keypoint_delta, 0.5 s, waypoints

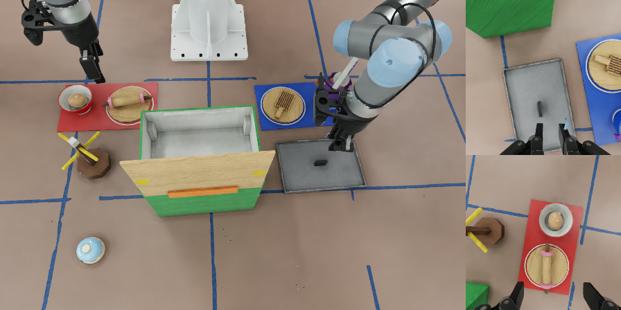R -318 637 532, 0 100 0, -22 0 97, 87. L 298 696 362, 0 100 1, 10 -1 99, 28. Camera 810, 4 91 41, 100 -4 0

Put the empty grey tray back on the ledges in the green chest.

R501499499498501496497499505 L496514481489501503509500494
